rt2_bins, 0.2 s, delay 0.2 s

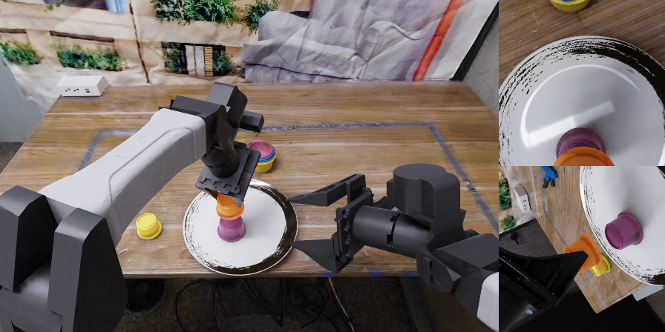R 285 -35 202, 57 69 -45, -54 -11 -84, 74. L 397 82 123, 36 -17 -92, -39 -92 2, 45. Camera 4 36 626, 70 0 -72, -2 -100 -2

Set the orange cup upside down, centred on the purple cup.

0 128 128 128 128 128 128 0 128 128 123 130 130 128 122
